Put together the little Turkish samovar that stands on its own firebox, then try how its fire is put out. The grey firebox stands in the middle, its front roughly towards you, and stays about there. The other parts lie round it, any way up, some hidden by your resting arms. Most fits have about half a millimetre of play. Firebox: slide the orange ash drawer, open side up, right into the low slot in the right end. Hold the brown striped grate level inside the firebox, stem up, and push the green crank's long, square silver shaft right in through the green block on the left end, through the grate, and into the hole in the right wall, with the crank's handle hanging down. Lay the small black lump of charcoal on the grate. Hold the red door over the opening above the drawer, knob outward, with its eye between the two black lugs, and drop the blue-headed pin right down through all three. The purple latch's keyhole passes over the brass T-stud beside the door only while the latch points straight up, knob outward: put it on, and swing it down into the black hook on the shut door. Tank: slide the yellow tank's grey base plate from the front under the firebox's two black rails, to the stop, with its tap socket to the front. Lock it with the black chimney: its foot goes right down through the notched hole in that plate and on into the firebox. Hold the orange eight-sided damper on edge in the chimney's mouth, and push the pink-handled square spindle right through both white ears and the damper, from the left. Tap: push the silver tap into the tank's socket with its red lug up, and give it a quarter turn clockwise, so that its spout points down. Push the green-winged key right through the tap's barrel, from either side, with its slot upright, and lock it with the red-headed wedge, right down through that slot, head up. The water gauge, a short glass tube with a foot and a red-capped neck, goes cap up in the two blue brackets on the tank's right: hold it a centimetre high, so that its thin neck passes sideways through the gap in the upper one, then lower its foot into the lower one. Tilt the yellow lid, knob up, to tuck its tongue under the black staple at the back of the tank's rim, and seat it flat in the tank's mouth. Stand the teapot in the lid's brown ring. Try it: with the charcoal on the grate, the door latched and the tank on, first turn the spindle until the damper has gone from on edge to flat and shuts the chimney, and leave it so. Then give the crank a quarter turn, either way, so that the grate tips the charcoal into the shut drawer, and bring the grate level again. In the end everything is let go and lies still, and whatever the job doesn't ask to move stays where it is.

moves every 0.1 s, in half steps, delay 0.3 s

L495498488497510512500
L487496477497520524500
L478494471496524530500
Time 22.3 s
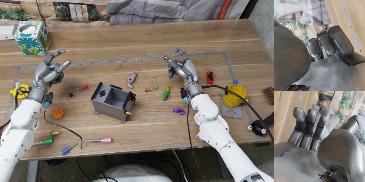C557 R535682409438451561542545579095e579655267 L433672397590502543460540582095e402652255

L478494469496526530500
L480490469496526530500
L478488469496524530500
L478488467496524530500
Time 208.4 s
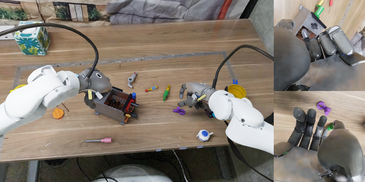C557 R546695363434573514532511594025e616622260 L462674351464593503541514590021e382625271

R496514496505490480500 L421482513489482487500
R488526495503490486500 L423480515489484487500
R488538497501494490500 L421482513487484485500
R488542497501496492500 L425484513489484487500
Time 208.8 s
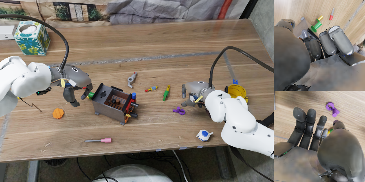C557 R548697364446583513526503596025e615623262 L448672351475596489533520592021e376617265

R490526497 L423486511489484487500
R494510498 L425484509485482485500e499502486
L431486512489484487500e504516492
L443486512489484485500
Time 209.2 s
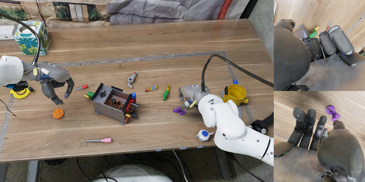C557 R547703363450586511523500597025e613626264 L434670351487596476527527592021e373612260

L447486509489486485500
L451488509489486489500
Re497510492 L463488510492490494500e506514506
Re497510492 L471488510495492492500e506516506
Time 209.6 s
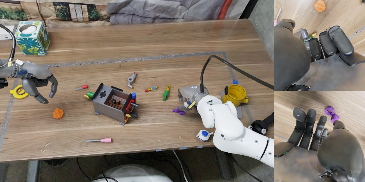C557 R547703363450586512523500597025e613626264 L423669351499594466521534592021e373612259

R498502496 L479488509497492492500
R500502496 L478492507496492494500
L484492505496494494500
L484492507496494496500
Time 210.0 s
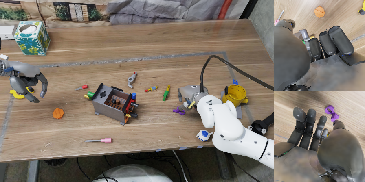C557 R546703363450586512523500597025e613627263 L416668351508591459517540590021e374614260

L485490509496496496500
L488490507496496494500
L490490507498496496500
L494492508
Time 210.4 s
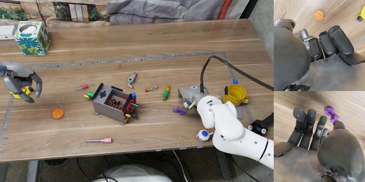C557 R547703363450586512523500597025e613627263 L412668351513588455515543589021e374614260

L499492508
L504492506
L504492506
L504494506
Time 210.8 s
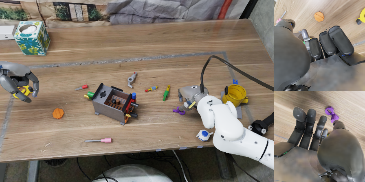C557 R547703363450586512523500597025e613627263 L411667351515587453515545588021e374614261

L502494506
L502496504
hold
hold
hold
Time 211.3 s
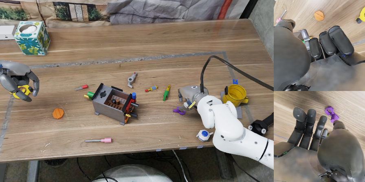C557 R547703363450586512523500597025e612627263 L411666352515588454515544589021e374614261

hold
R498516502
R496530502
R498536500
R500530500
R500524500
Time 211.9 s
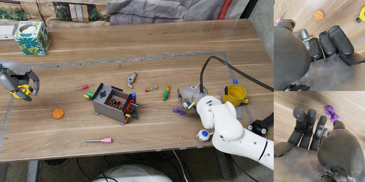C557 R546706364450586512523500597025e612629263 L411666352515588454515544589021e374614261

R500520500
R500518500
R502516500
R502516500
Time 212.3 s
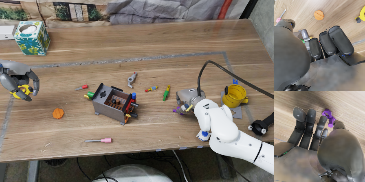C557 R545710364450586512523500597025e610631263 L411666352515588454515544589021e374614261

R500516500
R500512500498500498473
R502506500500500498473
R504500502500500500493
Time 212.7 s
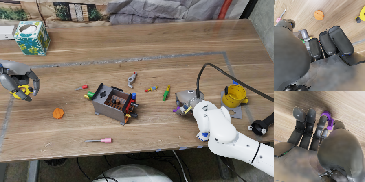C557 R545712364450586512523500597025e610632263 L411666352515588454515544589021e374614261

R504500502500500500493
R506500502500500500493
R508500502
R506500502
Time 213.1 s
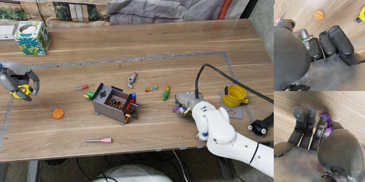C557 R544713363450586511522501597010e609633263 L411666352515588454515544589021e374614261

hold
hold
hold
hold
